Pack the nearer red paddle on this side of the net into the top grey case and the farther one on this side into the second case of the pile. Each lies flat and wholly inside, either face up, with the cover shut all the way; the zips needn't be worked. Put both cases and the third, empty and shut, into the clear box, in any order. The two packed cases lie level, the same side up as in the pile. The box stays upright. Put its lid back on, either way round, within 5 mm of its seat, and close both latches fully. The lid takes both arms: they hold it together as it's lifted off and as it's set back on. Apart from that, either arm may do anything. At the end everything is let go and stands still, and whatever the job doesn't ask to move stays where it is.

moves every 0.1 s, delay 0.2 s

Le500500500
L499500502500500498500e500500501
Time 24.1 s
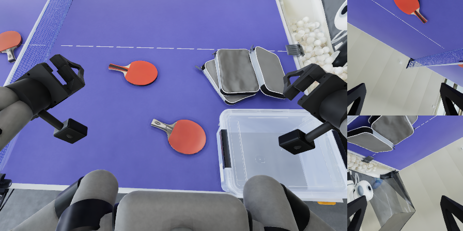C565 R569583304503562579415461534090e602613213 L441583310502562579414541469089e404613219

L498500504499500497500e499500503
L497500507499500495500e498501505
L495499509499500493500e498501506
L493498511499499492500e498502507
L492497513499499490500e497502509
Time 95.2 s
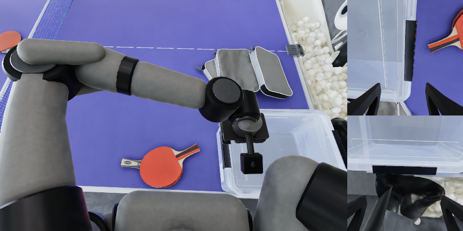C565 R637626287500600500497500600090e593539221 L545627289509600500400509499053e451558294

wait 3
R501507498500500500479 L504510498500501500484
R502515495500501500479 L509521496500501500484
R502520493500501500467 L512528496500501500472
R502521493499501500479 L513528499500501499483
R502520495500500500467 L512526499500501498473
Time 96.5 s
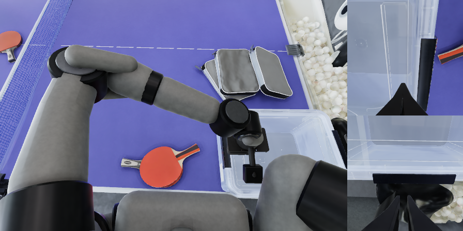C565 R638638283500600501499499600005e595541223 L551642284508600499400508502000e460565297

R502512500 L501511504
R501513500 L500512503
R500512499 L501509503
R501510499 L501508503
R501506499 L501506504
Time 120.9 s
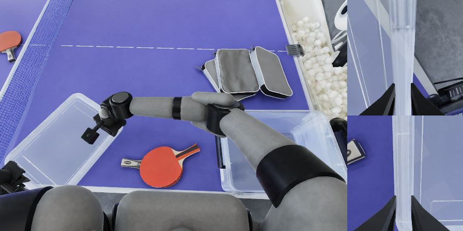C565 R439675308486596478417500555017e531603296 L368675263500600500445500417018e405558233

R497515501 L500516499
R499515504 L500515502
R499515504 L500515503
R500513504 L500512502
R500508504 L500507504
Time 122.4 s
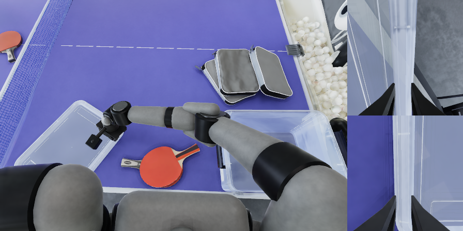C565 R436690308486597478416500554017e525610292 L366690262500600500446500416018e403568246

R502501503 L502501502
R502502503 L502501502
R501501502 L502501502
R501501502 L501501502
hold
L500500502500500499484
L500500501500500500484
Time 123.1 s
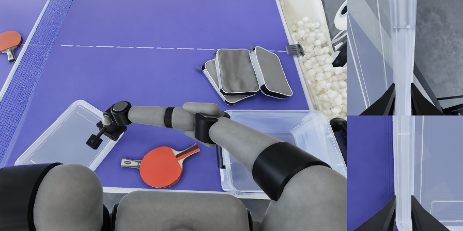C565 R436690308486597478416500554017e525610292 L366690262500600500446500416017e403568246

L500500501500500500484
hold
R501500500500500500522 L499499500500500500522
R501500500500500500522 L500500500500500500522
R500500500500500500519 L500500501500500500519
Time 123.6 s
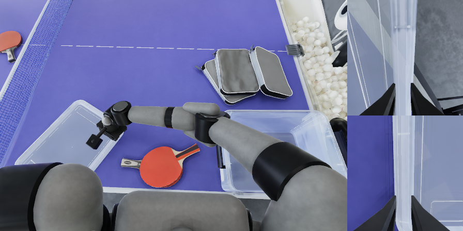C565 R436690308486597478416500554019e525610292 L366691262501600500446500416019e403569246

R498499499
R498499498 L499499501
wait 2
R501480500 L500480502
R502461501 L501461503
R512455506501500499500 L504454513
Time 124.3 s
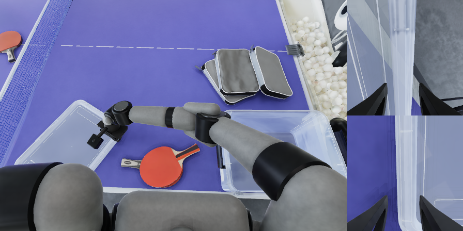C565 R437689309486597479416500554038e526609293 L366690262501600500447500415037e403568245

R524463511502501498500 L507460516
R536478515502502496500 L516472524501500500492
R539486517503502496500 L517480531502500500492
R538488514503502496500 L518484532501500499495
R524491509501501498500 L512490519
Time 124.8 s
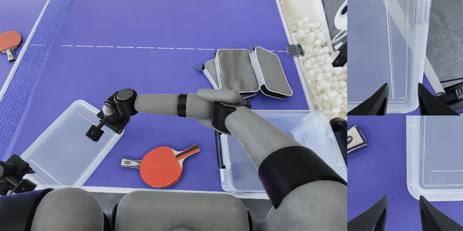C565 R445672312486597482416498554038e536601297 L371673269500600500447499415032e405557234

R524492510501501498500 L512491520500501500494
R529490510501501497500 L516490524500500500494
R536488512502501497500 L520487535
R527491511502501497500 L513490526
R526492509502501498500 L511491522500501500495
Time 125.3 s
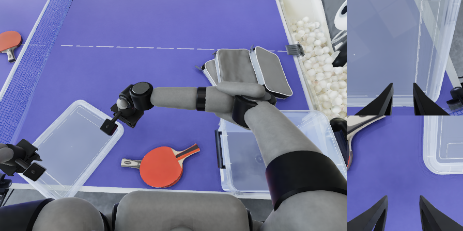C565 R458667317489598486417499556038e548595298 L378668281501600499447500415023e406556233

R528489508502500498500 L514490526500500500495
R535487512502501497500 L518486535
R527491511501502497500 L515490526
R526491509501501498500 L512491522501500501494
R528489508502500498500 L514490525500500501494
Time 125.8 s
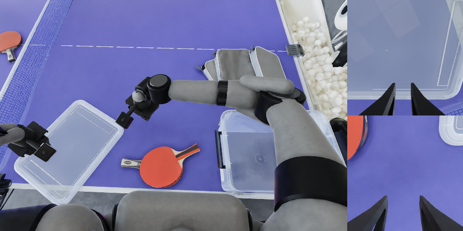C565 R473662323493599491419499558038e559588296 L386663294501600500447500415018e406555236

R535486513503501498500 L517486533
R526491511 L514490526
R524491508501501498500 L513492523
R527490508501500498500 L515490526
R534487512502501497500 L518487533
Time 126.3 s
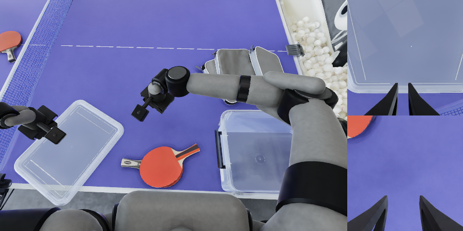C565 R486658328495600495420499559038e568582293 L393658305501600500446500416012e406554240

R527492510501501498500 L513490524
R524492507501500498500 L511491522500500500489
R527492508501500498500 L513490526500499500489
R533490512502501498500 L515487533
R525493509 L512492522
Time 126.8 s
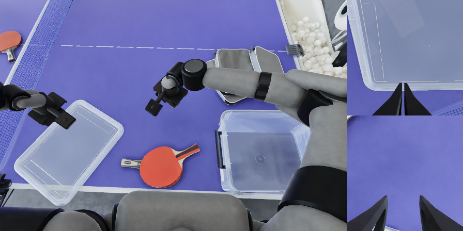C565 R498654332498600499420499559038e575578289 L400653317501600499446500416001e407554245

R524494507500501499500 L503497509
R527493509501500499500 L498500501e497503498
R535492513502502498500 L496500499e497503497
R537493514501502498507 L497502497
R536493514501501499507 L497505494
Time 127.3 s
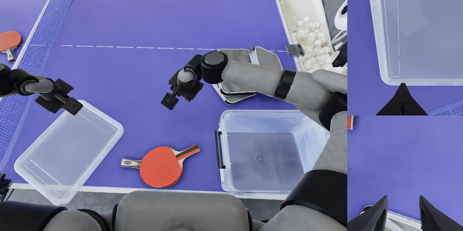C565 R512650337500600501421499561038e582573284 L405649326502600501446502416000e408555250

R535494515501502499500 L497503496
R536496514501502498500 L498501499
R535496514501502499500
R533496513
R534496515502502499507
